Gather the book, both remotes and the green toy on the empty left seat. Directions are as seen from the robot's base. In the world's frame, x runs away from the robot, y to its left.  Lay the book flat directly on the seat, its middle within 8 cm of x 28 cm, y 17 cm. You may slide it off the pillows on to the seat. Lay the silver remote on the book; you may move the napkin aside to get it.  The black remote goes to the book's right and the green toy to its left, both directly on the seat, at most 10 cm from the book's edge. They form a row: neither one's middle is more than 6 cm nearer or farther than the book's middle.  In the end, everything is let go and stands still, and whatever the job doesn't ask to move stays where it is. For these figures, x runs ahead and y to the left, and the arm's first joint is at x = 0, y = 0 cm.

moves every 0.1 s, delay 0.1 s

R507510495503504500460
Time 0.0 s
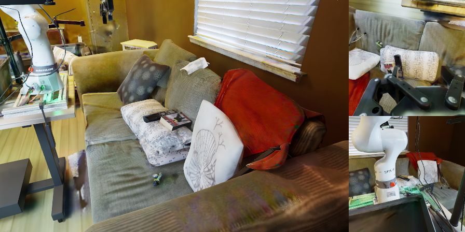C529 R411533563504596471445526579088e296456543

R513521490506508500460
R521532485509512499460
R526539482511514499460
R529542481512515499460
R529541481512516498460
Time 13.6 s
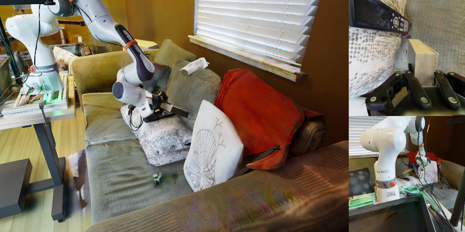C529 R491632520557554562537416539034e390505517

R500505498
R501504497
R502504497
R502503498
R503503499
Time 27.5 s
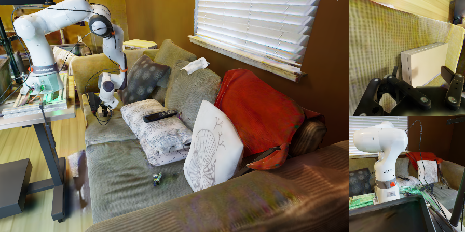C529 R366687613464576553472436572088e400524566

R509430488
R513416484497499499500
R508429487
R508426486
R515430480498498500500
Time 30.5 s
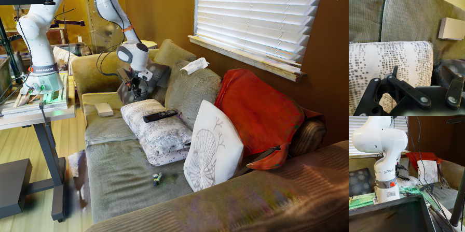C529 R434642572473594521449468580088e384484565

R530499482495498500500
R532499480494498500500
R538498477493498500500
R529499482495499500500
R531499481495498500500
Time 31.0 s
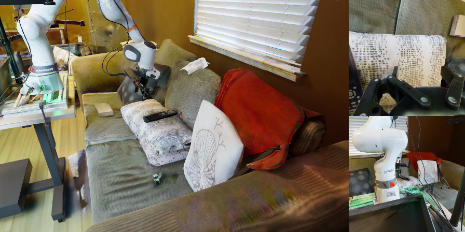C529 R446640565475596515446474580088e387487565

R533499479494498500500
R538499476493498500500
R530500481495499500500
R531503480495498500500
R533506478494498500500
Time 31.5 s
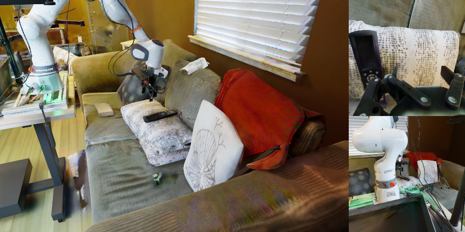C529 R457639559477597509443479579088e389491565

R539508474493498499500
R530508479495499500500
R531512478495499500500
R530514478496499500500
R531515477496499500500
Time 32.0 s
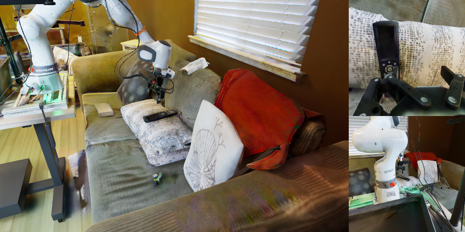C529 R469641552480598502439486578088e393499565

R528515478496500500500
R522512482497500501500
R518510485497500501500
R516508487
R514507488
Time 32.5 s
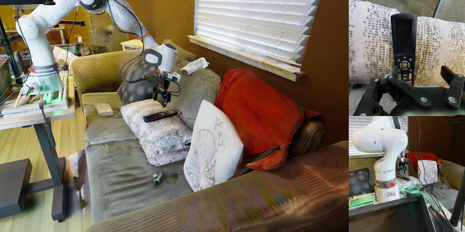C529 R477645548481598499438489577088e397507563

R512507488498501501500
R511506488
R510506488498501500500
R509505489
R508505489
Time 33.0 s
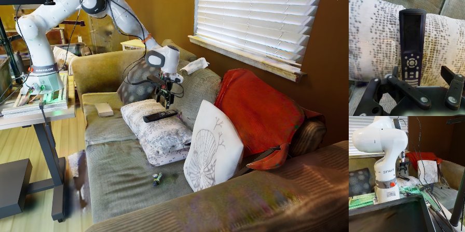C529 R481646546482598497437490577088e398511562

R506504491
R504503492
R502502493
R501501494
R500500495
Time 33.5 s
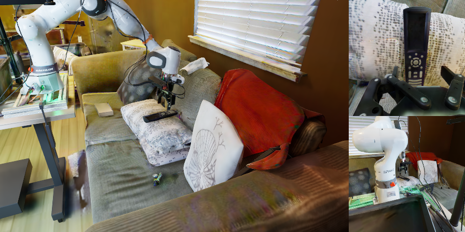C529 R482647544482598496437491577088e399512561

R500500497
hold
R500500502
R499500503
R499500503
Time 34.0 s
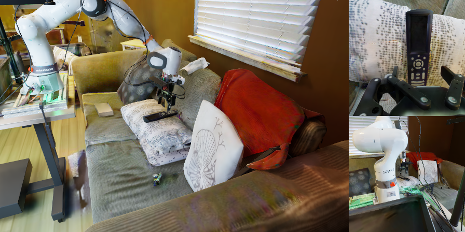C529 R482647543481598496438491578088e399513561

hold
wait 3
R498506500499499500500
R497511500
R495520501
R494527500
